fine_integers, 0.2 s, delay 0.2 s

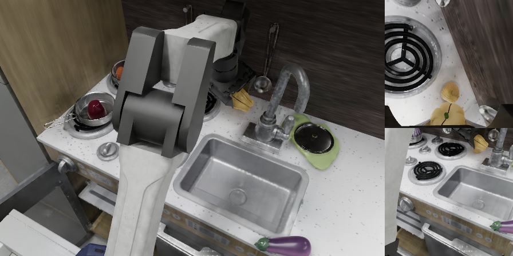R 536 44 130, 44 11 -89, 85 -37 38, 43. Camera -24 -131 672, 59 31 -75, 47 -88 0
53572,4364,12994,23783,16575,6515,4348

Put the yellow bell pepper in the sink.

52424,4305,14599,23973,16751,6058,0
